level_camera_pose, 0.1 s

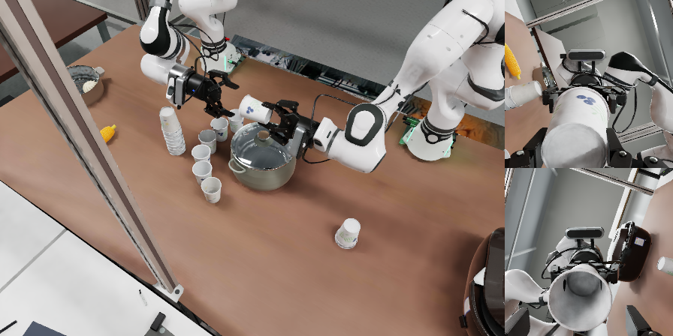R -55 714 800, 85 0 -53, -18 94 -29, 89. L 30 715 751, -85 0 52, 18 -94 28, 56. Camera 1090, 0 80 61, 100 1 0
R486679450585500447482594471089 L508679438415500552518406528056

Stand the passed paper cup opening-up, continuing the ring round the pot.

L508679438415500552518406529016
